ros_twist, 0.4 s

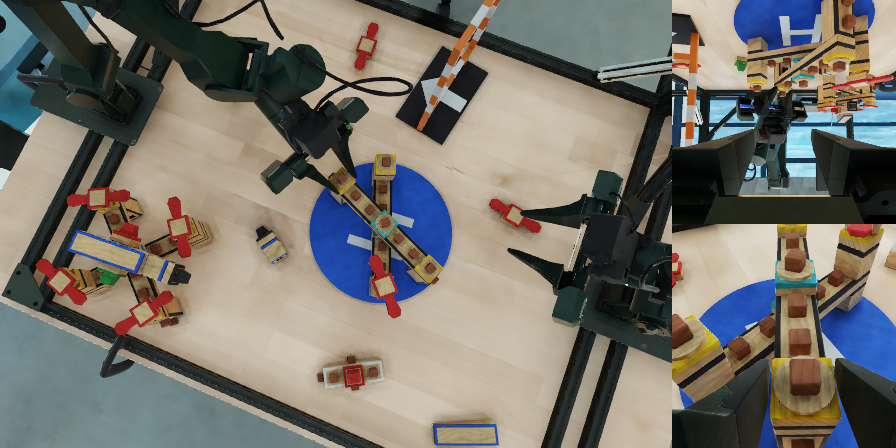R -2 -33 98, 35 78 -51, 91 -41 0, 34. L 1 223 198, 0 -88 -48, 100 0 0, 49. Camera 158 31 766, -14 -7 -99, -38 93 -1

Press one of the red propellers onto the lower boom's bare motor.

right_twist: {linear: {x: -0.039, y: -0.038, z: 0.046}, angular: {x: -0.11, y: -0.08, z: 0.14}}
right_gripper: {position: 0.050}
left_twist: {linear: {x: 0.000, y: 0.000, z: 0.000}, angular: {x: 0.00, y: 0.00, z: 0.00}}
left_gripper: {position: 0.049}
